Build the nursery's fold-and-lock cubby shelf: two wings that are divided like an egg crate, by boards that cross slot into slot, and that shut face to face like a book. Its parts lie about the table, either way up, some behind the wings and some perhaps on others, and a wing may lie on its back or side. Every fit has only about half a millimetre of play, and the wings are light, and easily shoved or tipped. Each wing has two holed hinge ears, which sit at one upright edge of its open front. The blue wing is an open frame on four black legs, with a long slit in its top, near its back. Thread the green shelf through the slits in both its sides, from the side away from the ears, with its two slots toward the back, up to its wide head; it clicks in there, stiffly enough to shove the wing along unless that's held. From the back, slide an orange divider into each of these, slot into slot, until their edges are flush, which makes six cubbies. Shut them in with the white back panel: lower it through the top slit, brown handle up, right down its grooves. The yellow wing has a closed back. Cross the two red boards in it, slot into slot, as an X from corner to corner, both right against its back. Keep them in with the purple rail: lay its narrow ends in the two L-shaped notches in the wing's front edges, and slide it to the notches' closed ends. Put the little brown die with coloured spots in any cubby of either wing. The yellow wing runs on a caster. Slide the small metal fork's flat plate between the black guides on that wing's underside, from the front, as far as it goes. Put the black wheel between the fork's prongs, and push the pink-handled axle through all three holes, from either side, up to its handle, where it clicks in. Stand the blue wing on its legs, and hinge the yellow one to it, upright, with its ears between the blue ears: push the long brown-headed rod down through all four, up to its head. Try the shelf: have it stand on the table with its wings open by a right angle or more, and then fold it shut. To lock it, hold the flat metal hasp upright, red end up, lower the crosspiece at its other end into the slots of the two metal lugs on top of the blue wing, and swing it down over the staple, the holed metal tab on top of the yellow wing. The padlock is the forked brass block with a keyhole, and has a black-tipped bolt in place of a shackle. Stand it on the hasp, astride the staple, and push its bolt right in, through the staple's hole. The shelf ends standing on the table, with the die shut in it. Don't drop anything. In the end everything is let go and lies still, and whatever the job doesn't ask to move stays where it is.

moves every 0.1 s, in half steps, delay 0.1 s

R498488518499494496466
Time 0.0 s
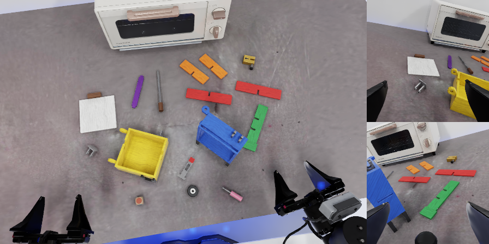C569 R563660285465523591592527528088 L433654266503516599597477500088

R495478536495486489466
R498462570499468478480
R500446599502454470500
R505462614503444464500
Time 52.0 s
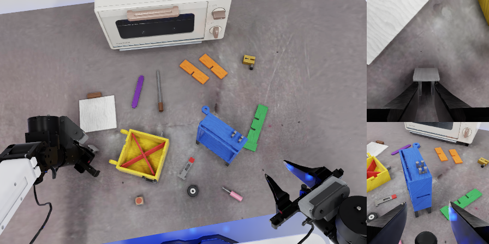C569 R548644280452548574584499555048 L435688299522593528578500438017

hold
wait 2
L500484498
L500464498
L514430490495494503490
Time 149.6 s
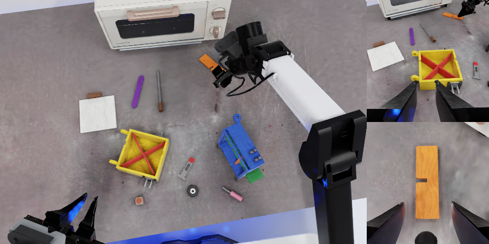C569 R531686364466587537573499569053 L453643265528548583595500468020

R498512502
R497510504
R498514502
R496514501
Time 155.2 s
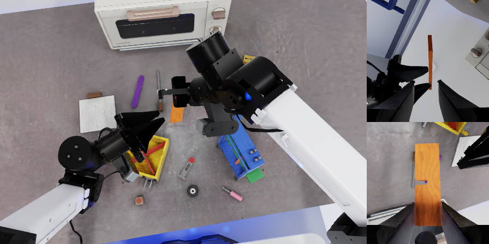C569 R498639322454582534411461475029 L488642309584495553456549575027

R500490500 L500512498
R500494500 L500508500
L500504500
hold
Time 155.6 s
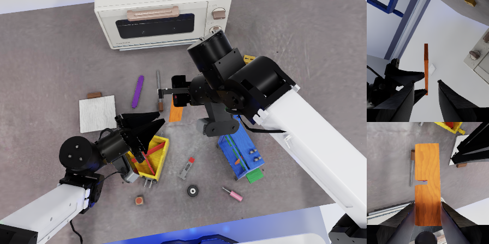C569 R498637322453581534412460474029 L488644309584496553455550574027

hold
hold
L513500508
L522500513
L523502511498498498500
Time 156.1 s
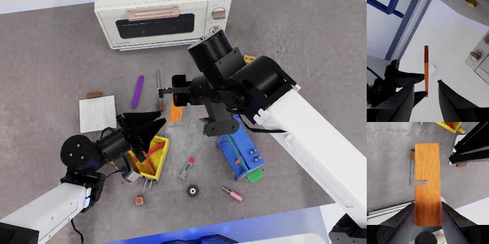C569 R498637322453581534412460474029 L489644310585496552456550575027

L516500512
L514498512
L513498512
L509502507
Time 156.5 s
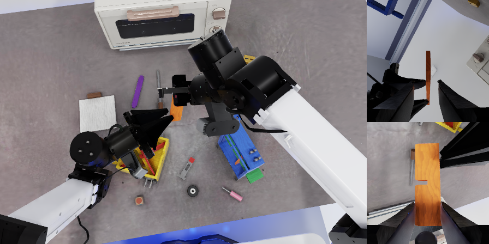C569 R498637322453581534412460474029 L493644312585495553456550575027

L509500509
L511498510
L513500510
L509500507
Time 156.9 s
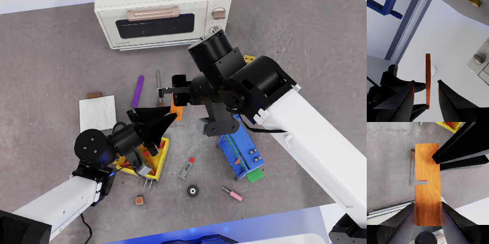C569 R498637322453581534412460474029 L495644313585495553456550575027

L503502505
hold
L499500504500498498473
L500498502500498498473
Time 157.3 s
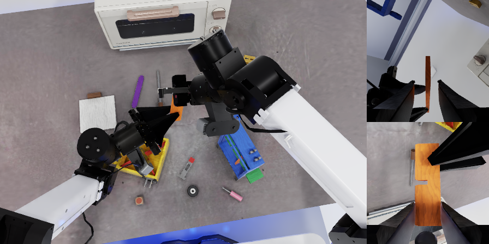C569 R498637322453581534412460474029 L496644313585496553456550575020

L500498502500498498488
hold
hold
hold
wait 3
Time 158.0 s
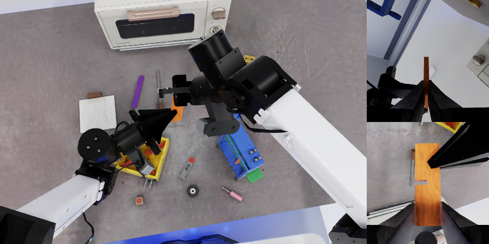C569 R499637322453581534412460474029 L496644313584495553456551574004

hold
R498500500500500500518
R500502500500500500518
R500502500500500500512
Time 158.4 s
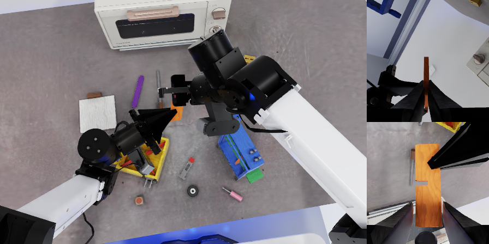C569 R498637322453581534412460474039 L496644314584494554456551574004

hold
hold
hold
hold
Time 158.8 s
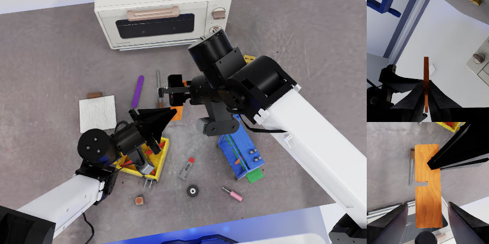C569 R498637322453581534412460474046 L495644314584494554456551574004

R511484493
R520468487
R534454476495512507500 L491502491490498497497
R541450469488524514500 L480506483481496491497
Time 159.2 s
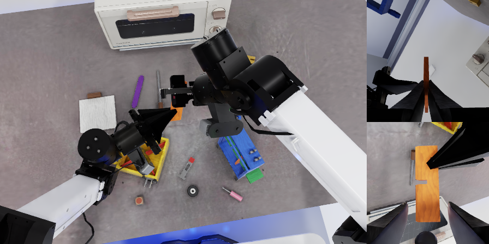C569 R500634320452581534412459475046 L495644313584495554456551573004

R545468464479538523500 L479510477462492483497
R544490462474548529500 L483514473449488477497
R539500463473552533519 L496514473441484472497
R535498464475554535519 L502518474438484469497
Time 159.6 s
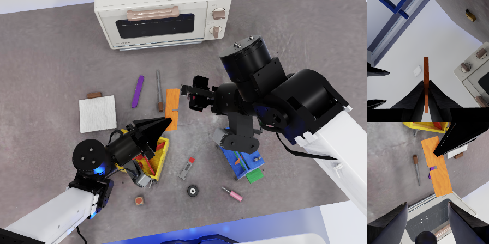C569 R509629313450578537416446502050 L493646308581500559459571557004

R533500466475554537509 L507518479436482469497
R533502466475556537500 L509518479434482469497
R533506466475556537500 L513520480434482469497
R537506469475556535500 L515524480434482469497
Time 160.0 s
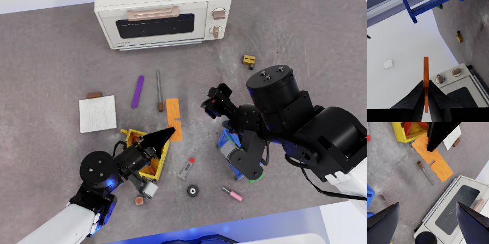C569 R516630305447574542436433538064 L495648303576510564470593521004

R537508469475556535500 L517524480434482469497
R535510468477556535500 L517524480434482469497
R535512468477556535500 L519522480434482469497
R535510468475558535500 L521520479436482469497
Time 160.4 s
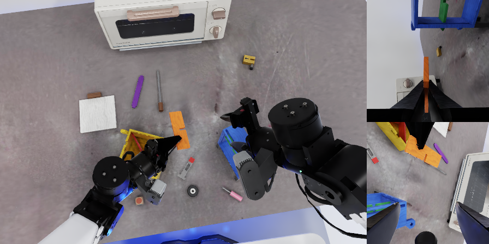C569 R524633297448570549469432566064 L498652299572523565488597479004

R534510470475558535500 L523518479436484469497
R535512468477558537500 L525518481436484469497
R534514470477556537500 L525518481436482469497
R534514472477556537500 L527518480435482471497
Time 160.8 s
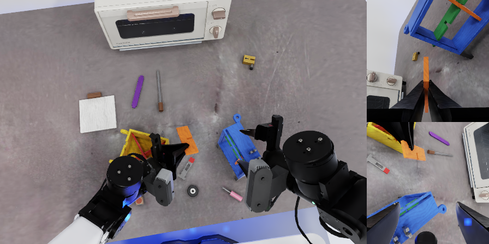C569 R531637290453569555509441580064 L503655295571535560508582443004

R532514474477558535500 L529516482435482471497
R532516474477558535500 L530516484436482469497
R534518474477558535500 L535516483434482469497
R534522476475558535500 L541514483434484469497
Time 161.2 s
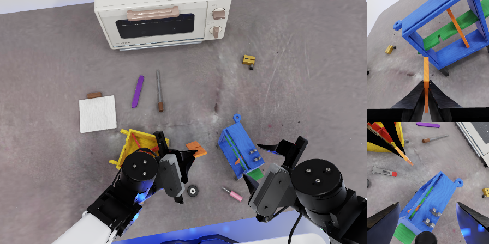C569 R536641283458568560547460579064 L508659292572546552528550418004

R531524482475558535500 L544510488440486469497
R528526486477556535500 L544510492445486472497
R521524493481550532500 L540506500457490478497
R514524502484546528500 L540500505466492483497
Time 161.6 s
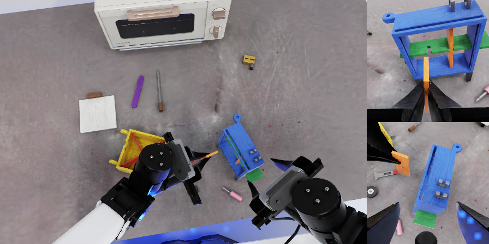C569 R541647279465570562577485562064 L516661290576550542541513410004

R507518511489534521500 L531498506481496489497
R500512518494524515500 L524498505491498495497
R498502514499514508500 L512498504
R501496510503506505500 L506496501
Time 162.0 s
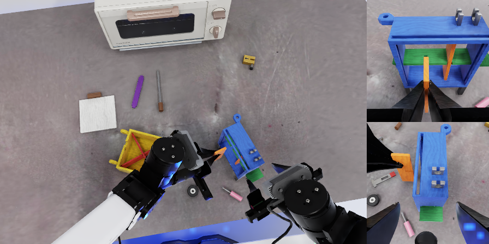C569 R542652279468572561588499547064 L521661291577551538544500410004

R503492508504504501500 L504498501
R501492506 L504498501
R501492506 L504496501
R503490508506504501500 L504496503
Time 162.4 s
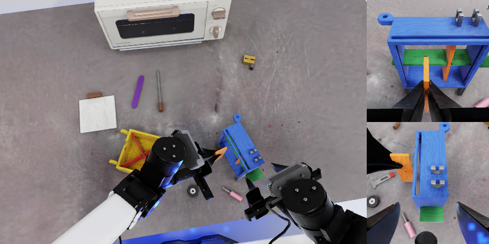C569 R542652279469573562589499546064 L521662291577551538544500410004

R501490506 L502496502
R501494504
hold
hold
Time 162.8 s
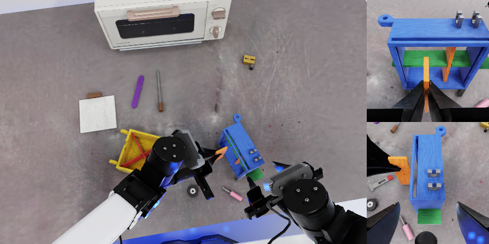C569 R543651280470571563590499544064 L522661292577551538544500410004

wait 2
R495508507
R492514513500498500500
R492514511
R493516507
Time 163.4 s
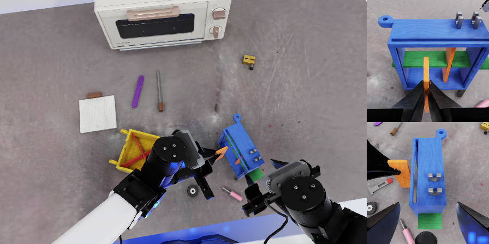C569 R542652282469570564590499544064 L522661292577551538544500410004

R493518507
R493518507
R494512503
R494512503
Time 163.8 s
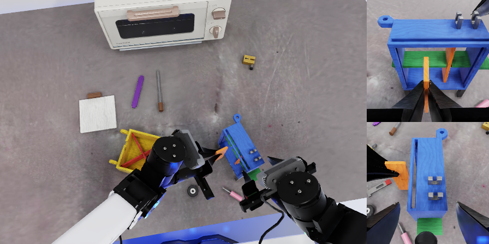C569 R541654284469570564590499544064 L522661292577551538544500410004

R495516505
R495516505
R496512501
R496508497
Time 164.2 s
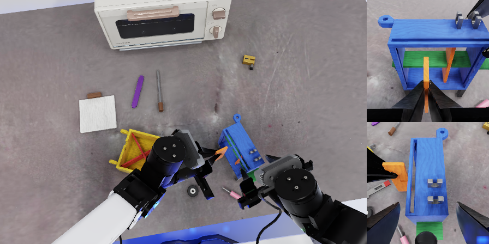C569 R540655285469570564590499544064 L522661292577551538544500410004

R499508496498498500469
R499508496498498500469
R498506498498498500483
R498506498498498500488
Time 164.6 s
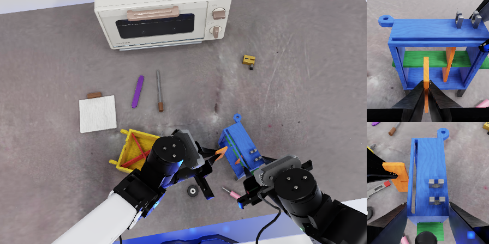C569 R540655285469570564590499544046 L522661292577551538544500410004

R498506498498498500488
R498506498498498500488
R498506498
R500508498
R500508498
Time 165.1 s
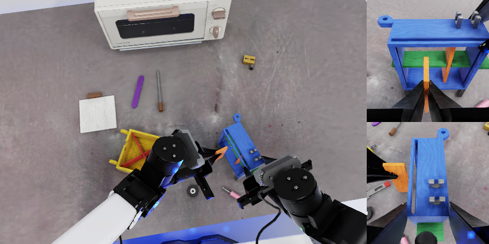C569 R540655285469570564589499545046 L522661292577551538544500410004

R501506496
R501506496
R501508496
R501506494
R501506496
R501506496
R501506496
R501506494 L504498503
R501506494 L505498505
R501506496 L505498507
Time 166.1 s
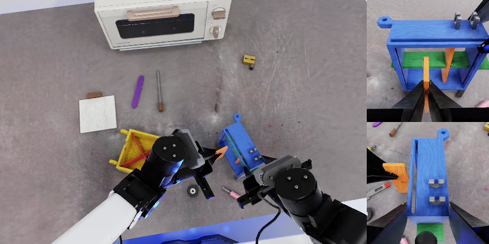C569 R540655286469570565589499545046 L522660292578550538544500410004

R501506496 L505502505
R501506496 L504502503
R501506496 L502504500
R501506496 L500506500
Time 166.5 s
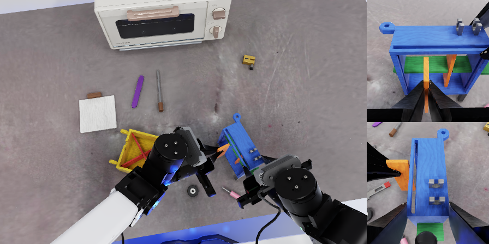C569 R540655286468570565589499545046 L523660293578550538544500410004

R501506496 L500506500
R501506496 L500504498
R501506496
R501506496
R501506496
R501506496
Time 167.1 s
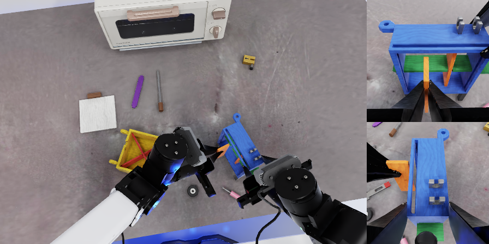C569 R540655286468570565589499545046 L523660293578550538544500410004

R501506496 L504502503500498502497
R501506496 L506502503
R501506496 L506502503
R501506496 L505502505
R501506494 L505500505
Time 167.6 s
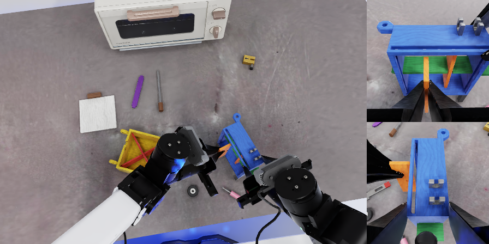C569 R540655286468570565589499545046 L524660293577551538545500410004

R501506496 L505500505
R501506496
R501506496
R501506496
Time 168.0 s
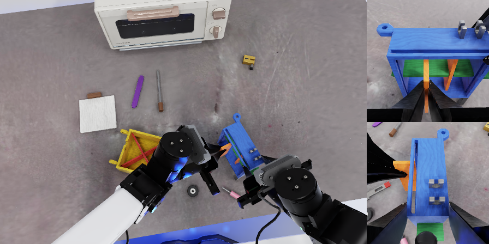C569 R540655286468570565589499545046 L525660294577551538545500410004

R501506494
R501506496
R501506496
R501506496
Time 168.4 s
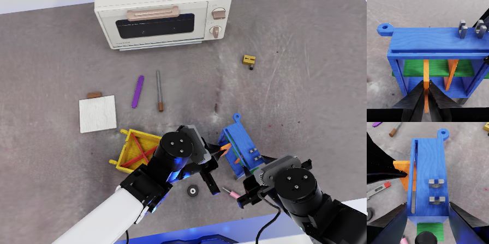C569 R540655286468570565589499545046 L525660294577551539545500411004

R501506494
R501506496 L506500503
R501506496 L510500503
R501506496 L508502503
R501506496 L509502505
R501506494 L511500506
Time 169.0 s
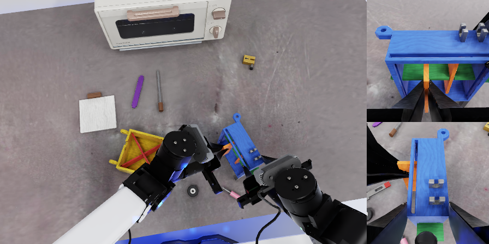C569 R540655286468570565589499545046 L526660295577551539545500411004

R501506494 L508500503
R501506496 L508502503
R501506496 L511502506
R501506496 L508500503
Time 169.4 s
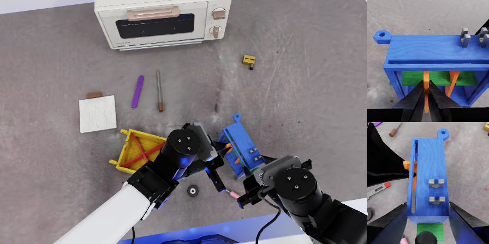C569 R540655286468570565589499545046 L528660296577551539545500411004

R501506496 L506500503
R501506496 L505500505
R501506496 L508502503
R501506496 L508502503
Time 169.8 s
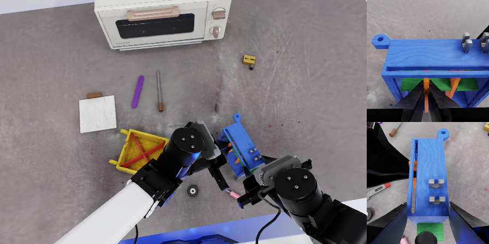C569 R540655286468570565589499545046 L530660296577551539545500411004

R501506496 L509500505
R501506496 L509500505
R501506496 L511502506
R501506496 L511502506
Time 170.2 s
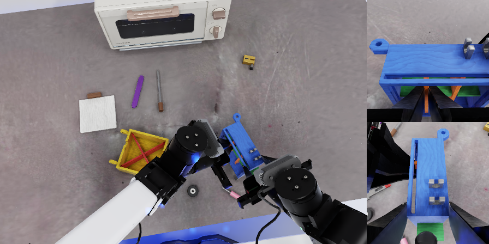C569 R540655286468570565589499545046 L531660297577551539545500411004

R501506496 L509502505
R501506496 L509500505
R501506496 L506500503
R501506494 L504500501
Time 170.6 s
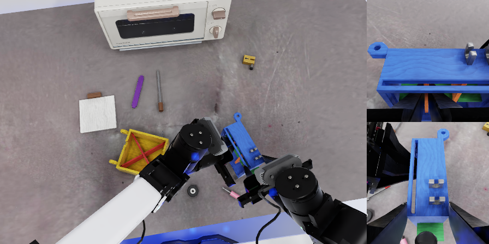C569 R540655286469569565590500544046 L533660298577552538545500411004

R501506494 L504500501
R501506494
R501506494
R501506494
R501506494
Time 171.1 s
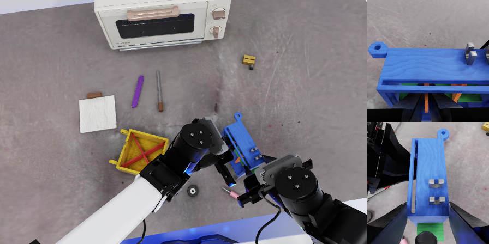C569 R540655286469569565590500543046 L533660298577552539545500411004

R499506494 L500500500
R499506494
R499506494
R501506494
R501506496 L500500500500500500517
R499506494 L500500500500500500518
R501506496 L500500500500500500512
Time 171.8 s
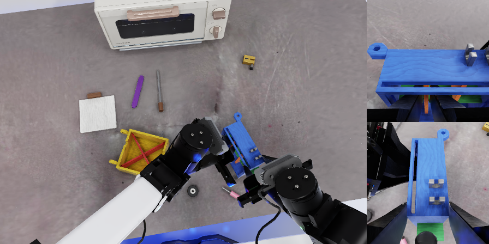C569 R540655286469569565590499544046 L533660298577551538545500411014

R501506496
R501504496
R501504496
R503504496
R503504496496500499519 L483490494
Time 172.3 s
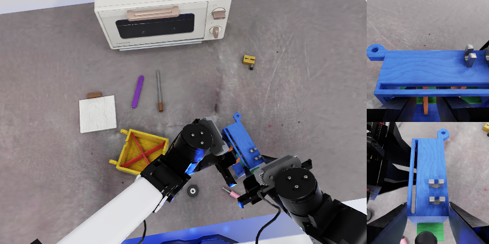C569 R540655286469569565590499544046 L534661298577551538545500411021

R501506496496500499519 L468480485
R507484493502504500513 L443474486494492503500
R511454493509506505500 L427476488489486507500
R521438483511506506500 L398492510481472509540
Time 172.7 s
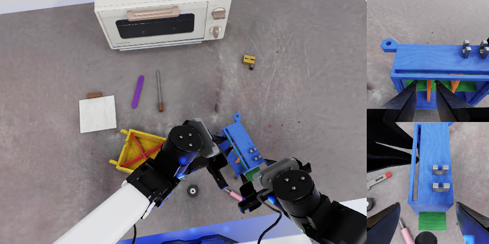C569 R541657282469573561589499546064 L526656296575552540548499412021

R526430475511506506500 L379506532474462513540
R538418475523498511500 L370518549472458514526
R548408476534490519500 L374520551472458514507
R531444498536486519500 L379522554472458514500
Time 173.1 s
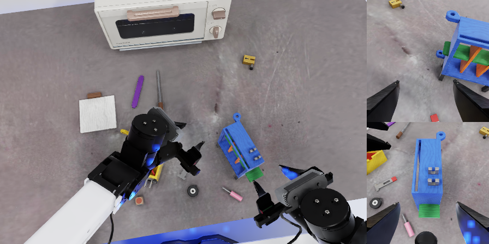C569 R546645277463565567588501548064 L503656304560564548568491427061

R509490519530484514500 L381524554472460514500
R494510525521488507500 L379530556470460514500
R487500524517492506500 L379530556472460514500
R492492517513498506500 L381530556472460514500
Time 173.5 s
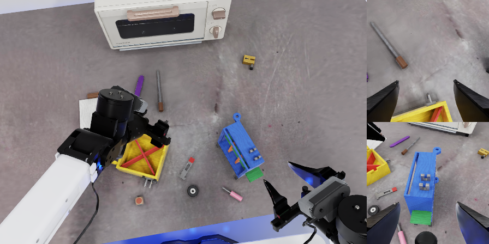C569 R549645279454553571584500554064 L480660316540576550586487450062

R497486510509500505500 L383532555472458514500
R499480508508502503500 L383534555472458514500
R499480508508502503500 L383536555470458514500
R501480508508502503500 L386542553470458514500
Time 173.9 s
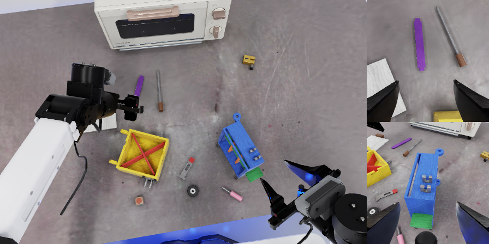C569 R548646279453552571583500555064 L458665329520587546597489477062

R501480508508502503500 L388548549470458514500
R501484504506502503500 L406552539472462512500
R502488502 L421554530474464511500
R502494502 L451550516479474507500
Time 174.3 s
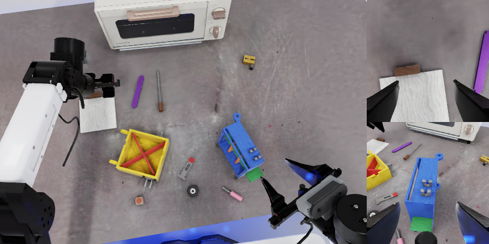C569 R547644280452549573583500555064 L438673341502594535600496505062

L473544502483484506500
L490526497490492503500
L497510494496496501500
L499504494
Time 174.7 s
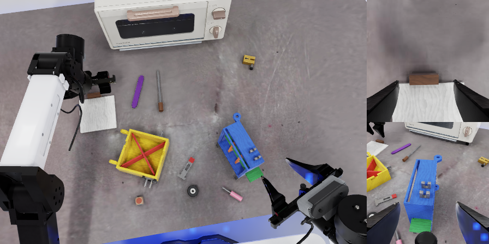C569 R548644280453548573584499555064 L434679343497596527599499515062

L499502496
hold
hold
hold
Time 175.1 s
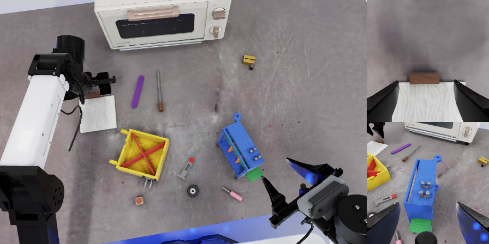C569 R548644280453548574584499555064 L434680343497596527599499515062

hold
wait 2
L498512502
L495522503
L495520505500500502500
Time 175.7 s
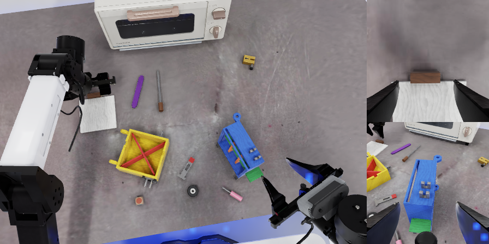C569 R548643280453548574584499554064 L433680343496596527599500515062

L497522506
L497522506
L499522506
L499518504
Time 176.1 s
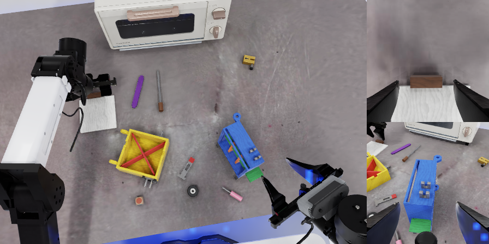C569 R548643280453548574584499554064 L433683343495596527599500515062

L499518504
L499520504
L499522504
L500518502
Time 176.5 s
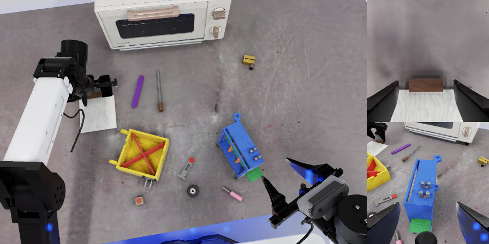C569 R548643280453548574584499554064 L433685344495596527599500515062

L500510502
L500506502500500500466
L499504504500500500466
L500504502500500500480
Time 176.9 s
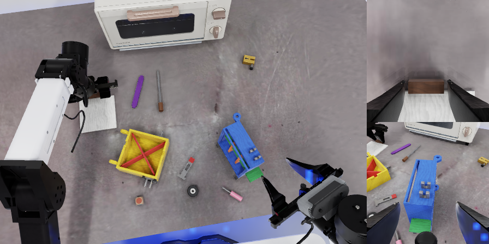C569 R548643280453548574584499554064 L433686344495596526599500515044

L500506500498500500489
L500506500498500500489
L500504500500500500489
L500504500
